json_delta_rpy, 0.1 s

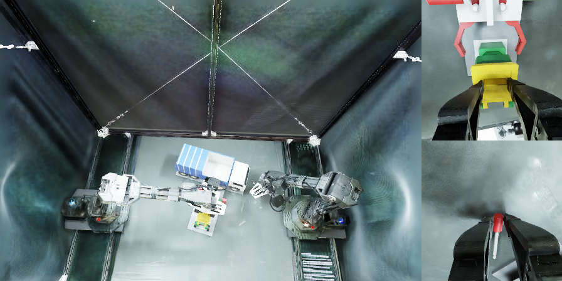R 119 -269 14, -5 -2 -100, -56 83 1, 11. L -15 7 142, -1 1 -100, -25 -97 -1, 30. Camera -218 11 1257, 44 -2 -90, 3 -100 3

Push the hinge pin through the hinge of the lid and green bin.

{"right": {"position": {"x": -0.3, "y": 0.2, "z": 5.1}, "grip": 0.06}, "left": {"grip": 0.00}}
